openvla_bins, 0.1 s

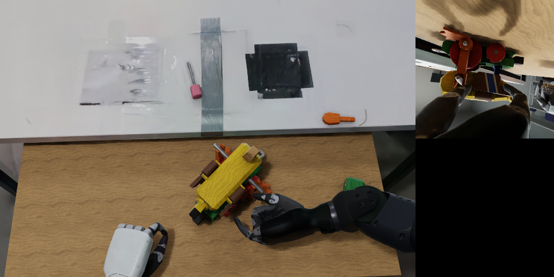R 82 137 900, -64 -43 64, -65 75 -14, 52, tips 0 95 172, 1 164 187, -13 98 116, -31 103 119, -51 105 116. L -83 195 917, 73 -20 65, -4 -97 -26, 0, tips 37 100 170, 37 123 179, 37 94 119, 53 96 115, 70 102 112. Camera 905, 0 -42 -91

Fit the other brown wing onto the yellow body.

128 128 128 128 128 128 169 128 128 128 128 128 128 128 128 128 128 128 128 128 128 128 128 128 128 128 128 128 0 128 128 128 128 128 128 128 128 128 128 128 128 128 128 128
